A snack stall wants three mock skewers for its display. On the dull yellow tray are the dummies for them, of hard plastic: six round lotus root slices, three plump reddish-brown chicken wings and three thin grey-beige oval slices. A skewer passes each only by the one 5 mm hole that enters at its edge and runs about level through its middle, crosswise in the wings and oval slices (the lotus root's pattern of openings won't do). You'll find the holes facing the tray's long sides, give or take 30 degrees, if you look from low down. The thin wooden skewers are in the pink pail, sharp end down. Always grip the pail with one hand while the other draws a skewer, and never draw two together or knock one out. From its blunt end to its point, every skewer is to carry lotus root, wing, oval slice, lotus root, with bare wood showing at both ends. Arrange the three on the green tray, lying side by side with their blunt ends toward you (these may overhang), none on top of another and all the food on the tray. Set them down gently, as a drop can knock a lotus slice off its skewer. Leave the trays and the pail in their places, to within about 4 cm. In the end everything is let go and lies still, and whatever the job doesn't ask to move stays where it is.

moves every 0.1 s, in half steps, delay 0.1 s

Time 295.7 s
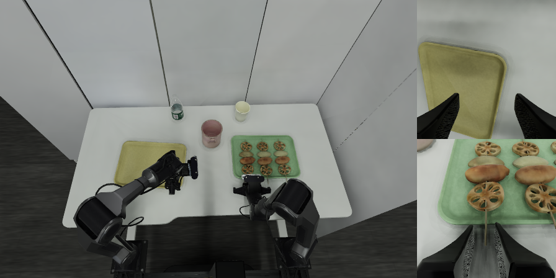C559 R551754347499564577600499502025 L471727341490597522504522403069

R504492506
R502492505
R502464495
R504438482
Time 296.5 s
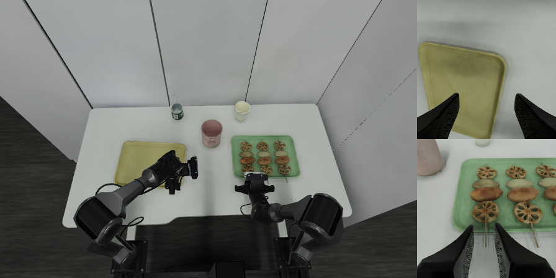C559 R552736343500560580600499501025 L471727341490597522504522403069

R500440461
R496470480
R496490494
R492494498
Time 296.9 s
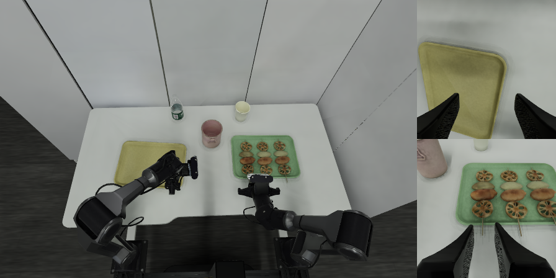C559 R553729338501563578600498501025 L471727341490597522504522403069

R491494500
R491494500
R494494499
R496496500
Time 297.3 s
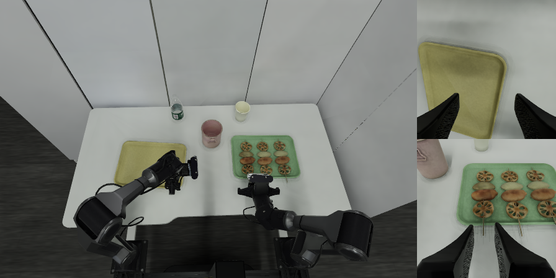C559 R552729338500562578600499501025 L471727341490597522504522403069

hold
hold
hold
hold
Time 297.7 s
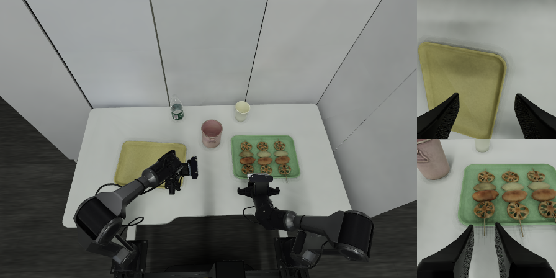C559 R552729338499562578600499501025 L471727341490597522504522403069

hold
hold
hold
hold
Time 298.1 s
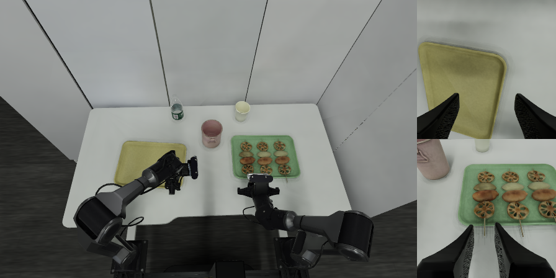C559 R552729338499562578600499501025 L471727341490597522504522403069

hold
hold
hold
hold
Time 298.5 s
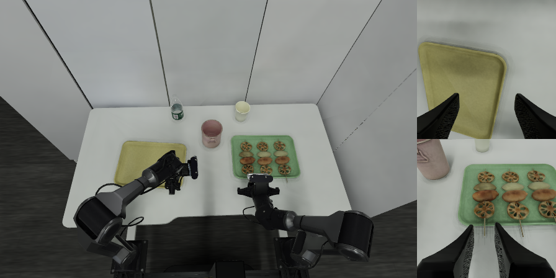C559 R552729338499562578600499501025 L471728341490597522504522403069

done
